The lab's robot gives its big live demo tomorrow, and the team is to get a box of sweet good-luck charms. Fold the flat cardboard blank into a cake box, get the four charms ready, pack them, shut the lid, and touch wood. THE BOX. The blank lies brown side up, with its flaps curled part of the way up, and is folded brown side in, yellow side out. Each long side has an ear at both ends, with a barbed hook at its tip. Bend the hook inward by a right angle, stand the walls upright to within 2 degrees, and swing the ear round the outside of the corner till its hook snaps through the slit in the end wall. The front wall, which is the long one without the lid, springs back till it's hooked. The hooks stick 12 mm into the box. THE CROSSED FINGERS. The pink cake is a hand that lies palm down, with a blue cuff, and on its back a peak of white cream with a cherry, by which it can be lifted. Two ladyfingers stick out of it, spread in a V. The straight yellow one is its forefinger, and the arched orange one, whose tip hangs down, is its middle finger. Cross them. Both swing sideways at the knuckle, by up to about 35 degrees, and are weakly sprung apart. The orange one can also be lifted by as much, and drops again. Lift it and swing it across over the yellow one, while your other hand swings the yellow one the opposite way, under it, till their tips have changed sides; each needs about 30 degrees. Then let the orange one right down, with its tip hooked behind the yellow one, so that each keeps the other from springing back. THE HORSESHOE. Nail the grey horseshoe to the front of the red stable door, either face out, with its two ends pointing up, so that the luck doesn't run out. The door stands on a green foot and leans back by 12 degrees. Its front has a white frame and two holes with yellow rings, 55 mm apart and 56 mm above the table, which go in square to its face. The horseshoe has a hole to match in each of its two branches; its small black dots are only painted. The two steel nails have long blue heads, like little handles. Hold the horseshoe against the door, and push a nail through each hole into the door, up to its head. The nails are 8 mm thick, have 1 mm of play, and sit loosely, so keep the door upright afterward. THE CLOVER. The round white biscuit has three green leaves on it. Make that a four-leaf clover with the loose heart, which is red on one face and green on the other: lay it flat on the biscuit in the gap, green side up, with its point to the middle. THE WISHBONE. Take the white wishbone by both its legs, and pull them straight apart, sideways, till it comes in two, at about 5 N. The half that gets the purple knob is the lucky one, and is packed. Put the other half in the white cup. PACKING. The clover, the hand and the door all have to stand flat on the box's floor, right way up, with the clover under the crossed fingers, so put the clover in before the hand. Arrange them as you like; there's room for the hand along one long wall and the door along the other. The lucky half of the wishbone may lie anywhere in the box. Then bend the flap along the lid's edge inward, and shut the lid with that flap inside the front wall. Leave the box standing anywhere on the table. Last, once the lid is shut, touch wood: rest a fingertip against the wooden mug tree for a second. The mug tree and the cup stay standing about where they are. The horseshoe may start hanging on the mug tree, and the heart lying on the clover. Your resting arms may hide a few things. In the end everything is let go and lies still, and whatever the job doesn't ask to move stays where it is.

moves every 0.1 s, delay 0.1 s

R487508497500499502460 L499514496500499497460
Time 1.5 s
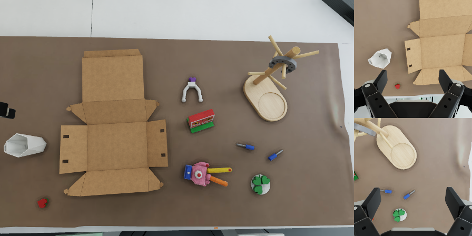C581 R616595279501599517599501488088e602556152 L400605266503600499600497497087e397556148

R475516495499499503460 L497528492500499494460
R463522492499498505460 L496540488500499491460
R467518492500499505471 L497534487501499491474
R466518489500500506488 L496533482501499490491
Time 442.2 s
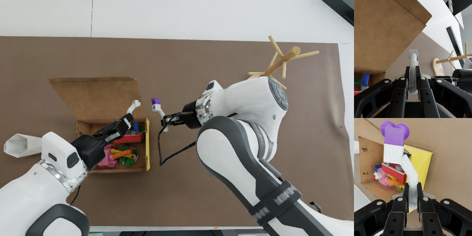C581 R491648267436576494574564519012e585563169 L470626268551557565571430505013e387556138

R503498498 L499498491
R502498498 L499498491
R502498498 L499498491
R501499498 L499498491
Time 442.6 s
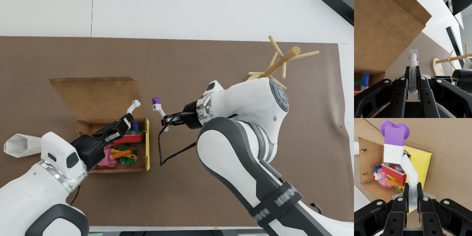C581 R492648267436576495575564519012e585563168 L470626268551557565571430505013e386556138

R501499498 L499498491
L499498491
L499498492
L499498493
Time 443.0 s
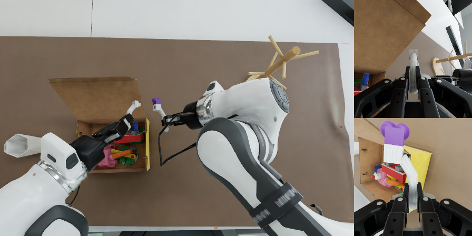C581 R492648267436577495575564519012e585563168 L470625268552556564571430504013e386556138

L499499495
L500500497
hold
hold
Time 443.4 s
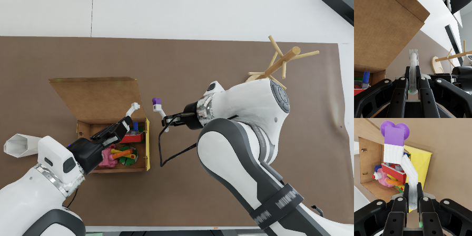C581 R492648266436577496575564519012e585563168 L470625266552556564571430503013e384556137

hold
hold
hold
hold
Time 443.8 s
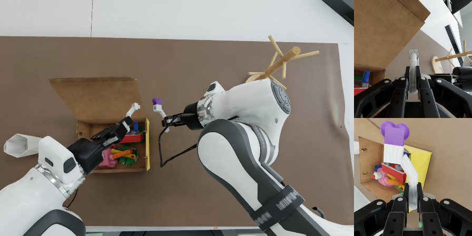C581 R492648266436577496575564519012e586563167 L470625266552556564571429504013e384556137

hold
R495497499503495498490 L485503498497501503490
R489494496505491496490 L470505496493503506490
R484492494507488495490 L456507494490504508490
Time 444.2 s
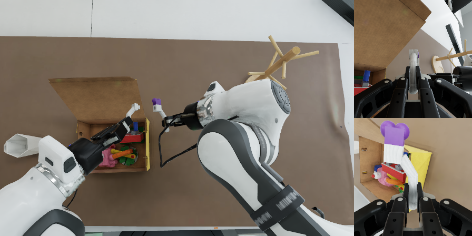C581 R492648266436577496574563521012e585563167 L469626266552558562572430504013e384556135

R486492495506489494490 L460504495492503506490
R485492496506488493490 L460503492492504506490
R486492496506487492490 L462505490491505507490
R485491496507485491490 L458508490489505508490
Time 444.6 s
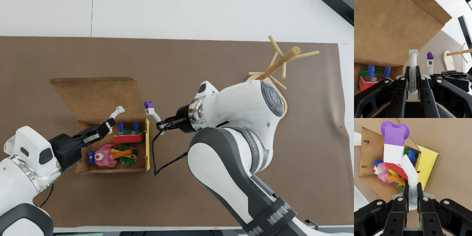C581 R488645263439579495574559532012e584563167 L456628265550568554577437508013e383556128

R487493499505488493490 L467505494492503506490
R486494500506488493490 L466502496492503506490
R486496500506487492490 L466502497491504507490
R484496500507485491490 L460503498489505508490
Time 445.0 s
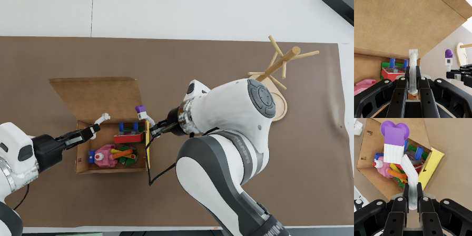C581 R484642261443582494572553545012e583563166 L444631261547577544582444510013e382557123

R485497502505488492490 L467500502492503506490
R484497503505488492490 L465500503492504506490
R483498504506487492490 L464502502491505507490
R482498504507486491490 L459504501489506508490
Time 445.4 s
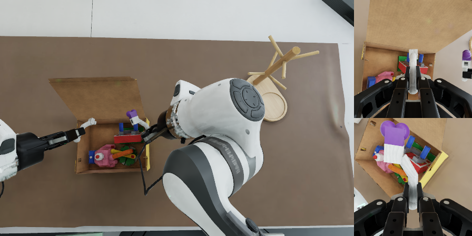C581 R480639258449586493569546556012e581563166 L433633258542584534587451513013e383557121

R484499505506488493490 L467502505492505506490
R484499505506488492490 L465503507492506507490
R484499505506487492490 L463506508491507508490
R483498505507486491490 L458509508490508509490
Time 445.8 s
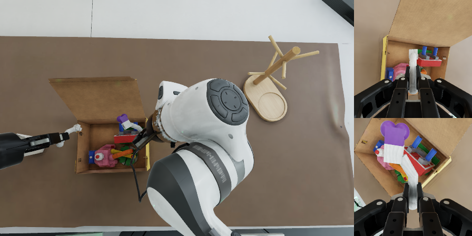C581 R476637257454588493564538567012e579564167 L421634254538590524590458514013e383557121

R485500506506489492490 L467507512492507507490
R484501507506489492490 L466508513492508507490
R484502508507488492490 L464509512491508508490
R483501508507487491490 L458509510489509509490
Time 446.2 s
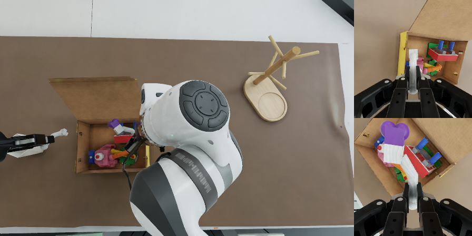C581 R472635255459591494557531576012e577566168 L409636252532594513593466514013e384556125

R485502509506490492490 L466507512491507507490
R484503509506490492490 L465507512491508507490
R484504510507489492490 L463508511490508508490
R483504510508487491490 L458509510489509509490
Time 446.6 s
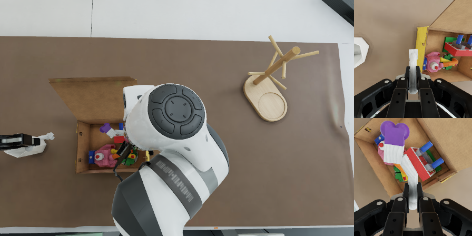C581 R468634254464593495549523584012e574567170 L398638251525597502596475513013e386556130

R486504510507490492490 L467507512491508507490
R485505511507490492490 L466508513491508507490
R485506511507489492490 L463509511490509507490
R483507512508487491490 L457510510488510508490
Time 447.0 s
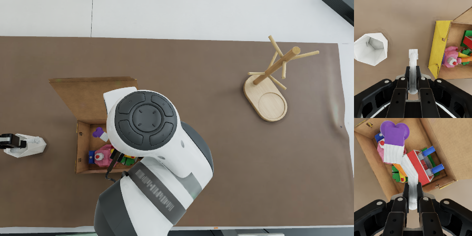C581 R464634253469595498540515591012e570570171 L386640249517598491598484510013e387555136

R486506512507490492490 L466508512491508506490
R485507513507490492490 L465508512490508507490
R485509514508490492490 L463509511489509507490
R483509514509488491490 L458510510488510508490
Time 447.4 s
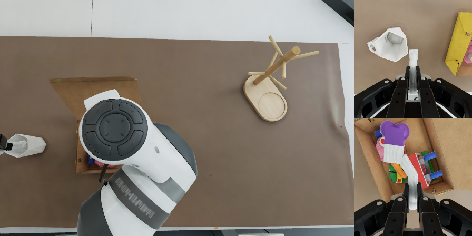C581 R460635253474597500529507595012e567573173 L374642247509598481599493507013e389556143

R486508513507491492490 L467508512491509506490
R482511514509488491490 L481507515494507503490
R479514517511485490490 L494505516496506501490
R475518519514482489490 L499503515498505500490
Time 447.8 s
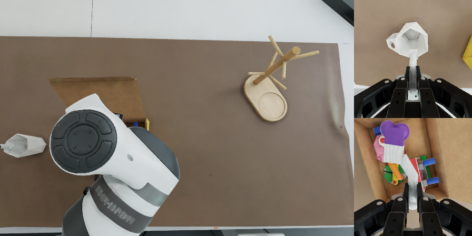C581 R456637253479598504516499599012e562576174 L364644246502596472600499504013e390557150

R472522519514481488490 L501502514499505499490
R471524520515481488490 L501502514499505499490
R472525522515481488490 L501502513499505499490
R472524523515481488490 L501502513499505499490
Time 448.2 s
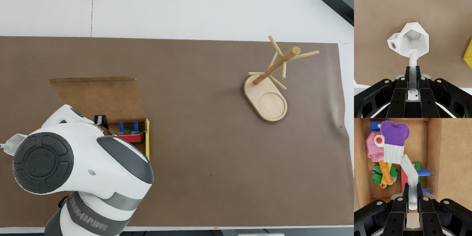C581 R448642255486598513494486599012e555583176 L364644246501596472600500503013e391557151

R473523523516480488490 L501503513499505499490
R474521522515482488490 L501503513499505499490
R477519521514484490490 L501503514499505499490
R481515520513487491490 L501503514499505499490
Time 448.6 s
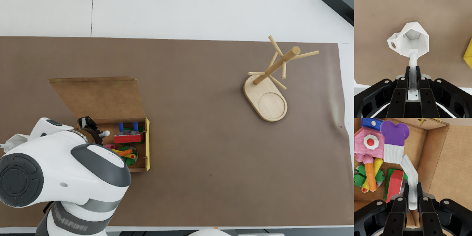C581 R440648257491597522470476592012e547592176 L364644246501596472600500503013e391557151

R488510518510493493490 L501503514499505499490
R491508517509495494490 L501503514499505499490
R493506516509495494490 L501503513499505499490
R494506516509495494490 L502503512499504499490
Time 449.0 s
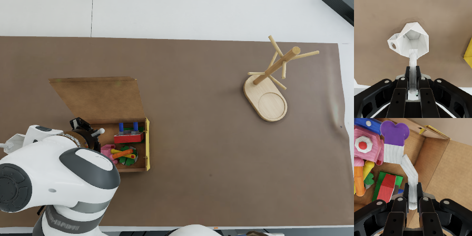C581 R435652259492596527459472587012e542599176 L364643247501596472600500502013e391557151

R494507515509496494490 L503504510
R494508514509496495490 L503503507
R493508513509496495490 L504503506
R495507513508497495490e486528498 L504502505
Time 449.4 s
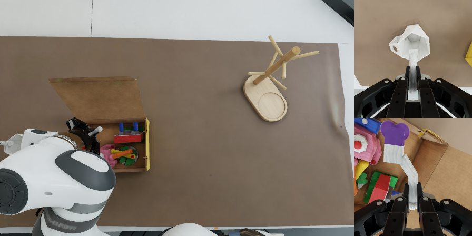C581 R433653260493595531452470582012e539603176 L363644248500596471600500500013e391557153

R495504513507499497490 L504502504
R497503513506500497490 L504502504
R499502512506501498490 L504502504
R501502511505502498490e492517500 L504502504
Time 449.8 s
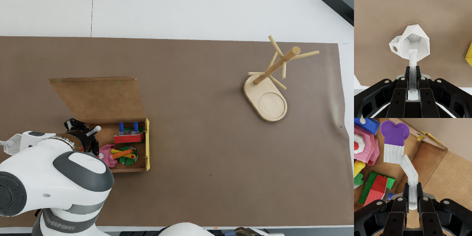C581 R432654260493594532448469580012e538605176 L363644248500596471600500500013e391558153

R502502510505502497490e493515500 L504502504
R502502510505502498490 L504502504
R501502510505502498490 L504502504
R501502510505502498490e493515499 L505502503
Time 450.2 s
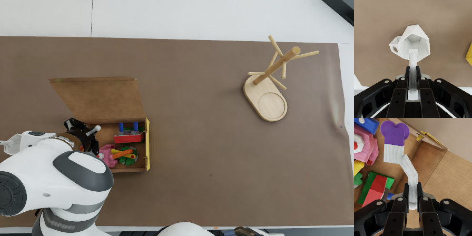C581 R432654260493594533448469580012e538606176 L363644249499596471600500499013e391558154

R501502510505502498490 L505501503
R501502510505502498490 L505500502
R501502510505502498490 L504500501
R501502510505502498490 L504500501
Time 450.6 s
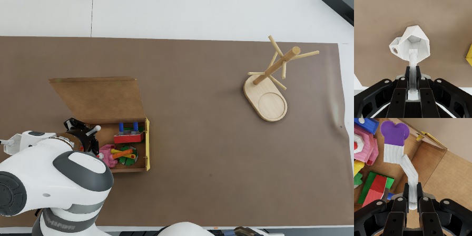C581 R432654261494594533448469580012e538606176 L363644249499596470600501498013e392558155

R500502508504502498490 L504500501
R499501505503503499490 L504500501
R499499503502503500490 L504500501
R500496503 L504500501
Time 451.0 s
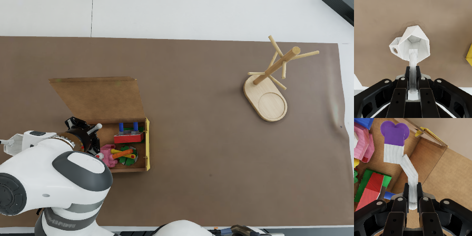C581 R432656262496593536447467579012e537608176 L364644249499596470600500498013e392558155

R501495502 L503500500
R501494502
R502495502
R502496501
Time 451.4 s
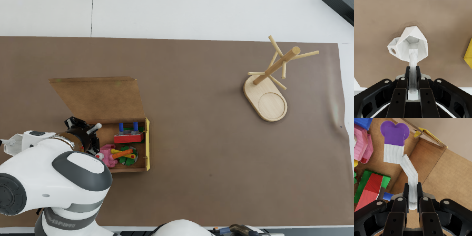C581 R432656263495593536448467578012e536609176 L364644250501596471600499499013e392558155

R501496501
R501496501
R501496501
R501496501
R501496501
R501497501
R501498501
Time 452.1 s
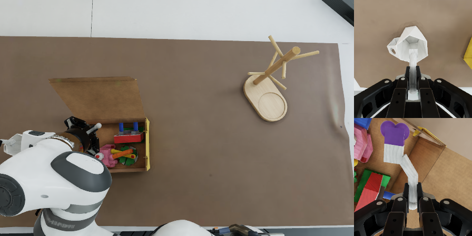C581 R432655263496593536448467579012e536609176 L364644250501596471600499499013e392558155

hold
hold
R501507501 L500508500
R501515501 L500516499
R501522501 L500524499
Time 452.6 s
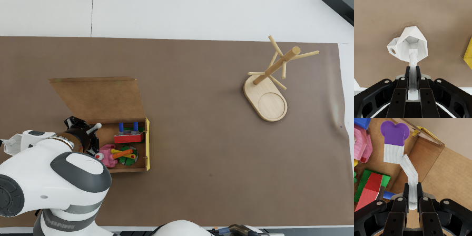C581 R432655263496593537449467579012e536610176 L364645249501596471600499499013e392558155

R500527501 L500531500
R501528501 L499534501
R502527501 L499534502
R503526502 L499534502
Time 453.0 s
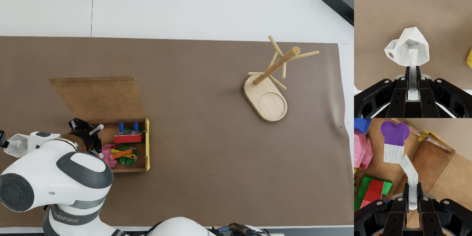C581 R431663262497593537449467579012e536610176 L364651249501595469600499499013e392558156

R504525501 L500533502
R504525501 L500532501
R504526501 L500532501
R504518501 L500524501
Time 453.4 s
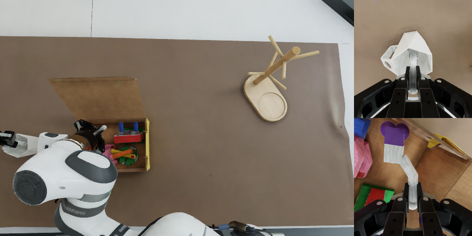C581 R431671263497593537449467579012e537610177 L364660249501595469600499499013e392559159

R504517501 L500522501
R503515501 L500520502
R503515501 L500520502
R503512501 L500517501
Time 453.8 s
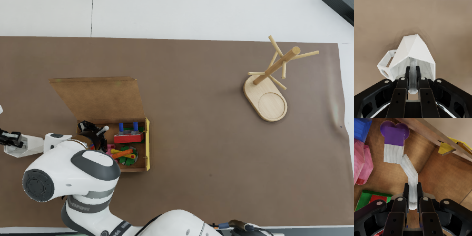C581 R431676262497593537449467579012e537610177 L364665249501595469600499499013e393560161

R503511502 L500512501
R503510502 L500508502
R503511502 L501506502
R503512502 L501505502
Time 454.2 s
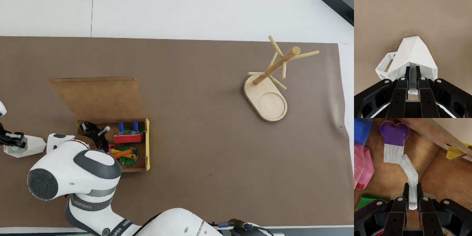C581 R432678262497593537449467579012e537611177 L364668249501595469600499499013e393560161

R503512502 L501505502
R503510502 L500505502
R503507501 L500505502
R503504501 L500504501
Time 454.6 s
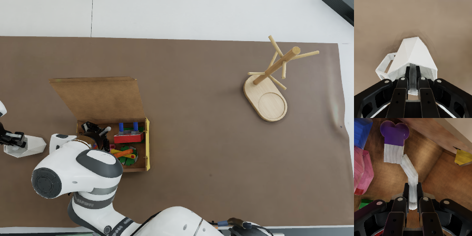C581 R432681263497593537449467579012e537611177 L364668249501595470600499499013e393560161

R503503501 L501504500
R503503501 L501503500
R503503501 L501503500
R503503501 L501502500
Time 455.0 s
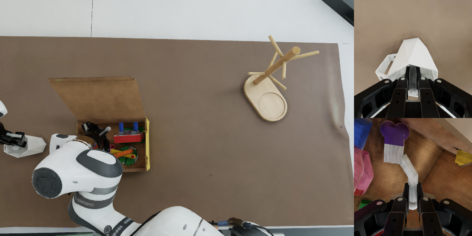C581 R431681263497593537449467579012e537611177 L364669249501595470600499499013e393560161

R503503501
R503503501
R504503501
R504503499
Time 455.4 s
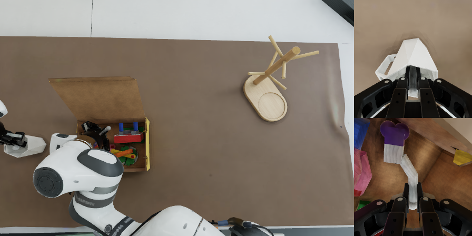C581 R431681263496593537449466579012e537611178 L364669249501595470600499499013e393560161

R504502498
R504502497
R504502497
R504502497
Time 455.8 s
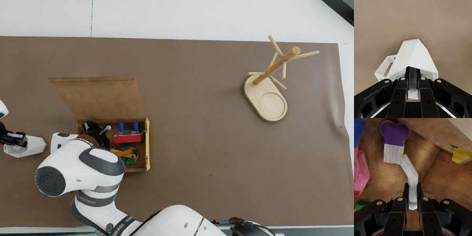C581 R431682264495593538450465579012e537611178 L364669249501596471600499499013e393560161

R504502497
R504502497
R504502497
R504502497
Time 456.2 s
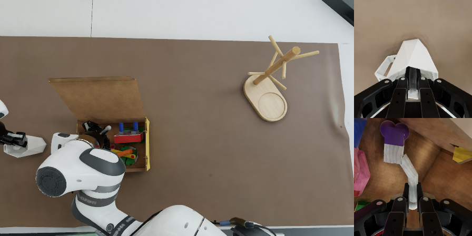C581 R432682263495592538450465579012e538610178 L364669249501596471600499499013e393560161

R503502498
R502502498
R501502498
R501502499
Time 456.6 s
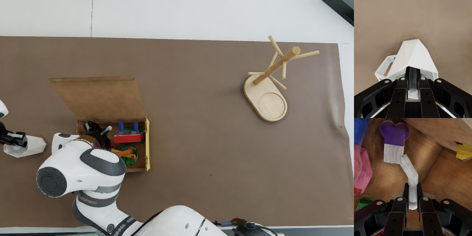C581 R432682263496593538450466579012e538609178 L364669249501596471600499499013e393560161

R500502499
R500502499
R500502499
R500502499
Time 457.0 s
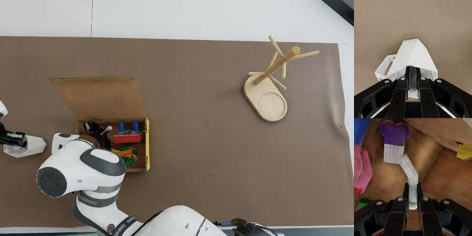C581 R432682263496593538450466579012e538609178 L364669249501596471600499499012e393560161

R500502499
R500502499
R500502499499499499514 L500500500500500500514
R500502499499499499512 L500500500500500500508
R500502499499499499512 L500500500500500500508
hold
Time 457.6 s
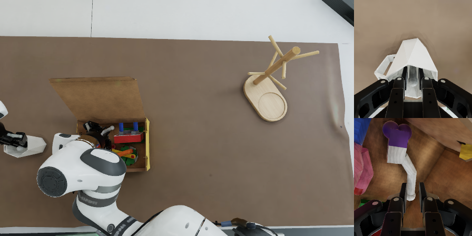C581 R433682263496593537450466580022e538609178 L364669249501596471600499499021e393560161

R498497501
R498496502
R498496502
R498496502
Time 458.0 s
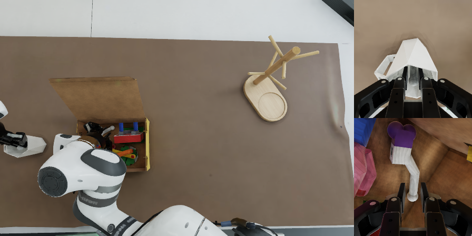C581 R433683262497593536449467580024e538609178 L364669249501596471600499499020e393560161

R498496502
R498496502
R498496502
R498496502
R498496502
R499483498 L500484502
R499470493 L500468503
R501459488 L501453504
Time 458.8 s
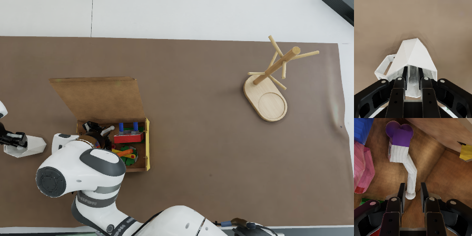C581 R432681263496593537449467579024e538608178 L364668249501596471600498499020e393559160

R502452484 L502443504500502501500
R508450482 L512442503502508503500
R512452481 L520445502504513504500
R526465482498500499500 L525451499505518506500
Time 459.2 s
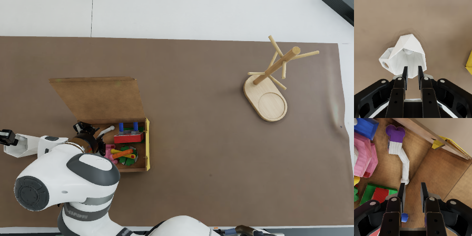C581 R432664260495593538449465579024e541601176 L369652251502597476600496494020e392558153

R540476484496500499500 L526456496506519507500
R546487485494500498500 L520464495505517508500
R552491486493500499500 L517468493505517508500
R553493485492500500500 L516470492504516507500
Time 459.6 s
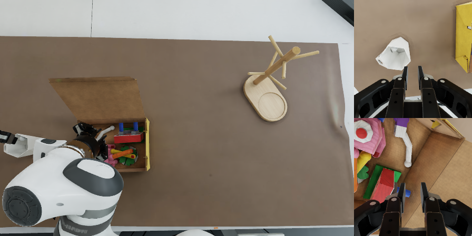C581 R440657258497593537448467579024e546592174 L378640252496599483598500478020e391556145

R554493484492500501500 L516470493505517507500
R556493483492500501500 L517469493505517507521
R557492483493500501500 L518468494506517508521
R557492483493500501500 L518468494506517508520
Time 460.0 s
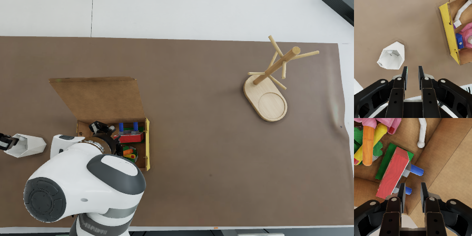C581 R453653258498595531447473581024e556581173 L386631252492599491592504462029e390555138

R558492483493501502500 L518468495506517508506
R557492483493501502500 L517469496506517508500
R557492484493501502500 L517469497506516508500
R557492484493501502500 L517472499506516508500
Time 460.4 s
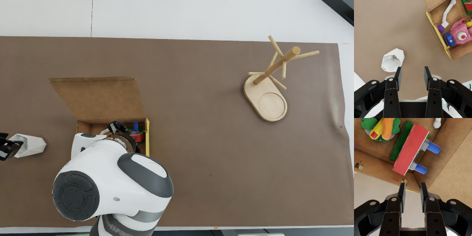C581 R467649256499596526446477581024e565571169 L395622251488599501584510447041e389555131

R557492485493501502500 L517474502507516508500
R557492485493501502500 L517476506507516508500
R557492485493502502500 L518479511508516508500
R557492485493502502500 L519482516508516507500
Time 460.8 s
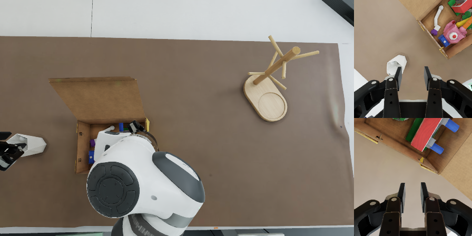C581 R482645255500598521445482582024e573565164 L404614251486599510574517435041e388556128

R557492485493502502500 L519485519508516507500
R558492485493503502500 L519489523508516508500
R559491485493503502500 L520492526508516508500
R559491485493503502500 L521494528508516508500
